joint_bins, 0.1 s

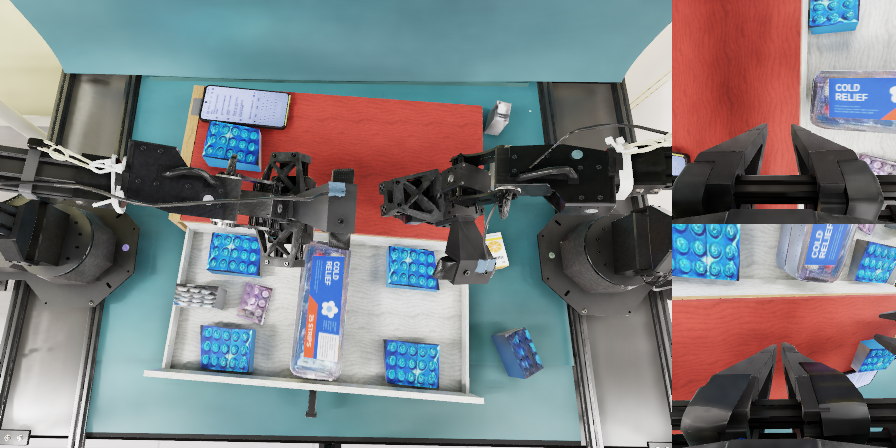R joints -6 -11 30 0 45 -101, 38 -94 178, 5 44 -90, -10 90 43, 0. L joints -3 0 16 16 51 -5, 31 41 186, 20 -39 -90, -97 4 -24, 21. Camera -163 5 806, 28 0 -96, 2 -100 1

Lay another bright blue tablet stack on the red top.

134 122 138 122 125 137 1 124 136 122 133 128 122 68
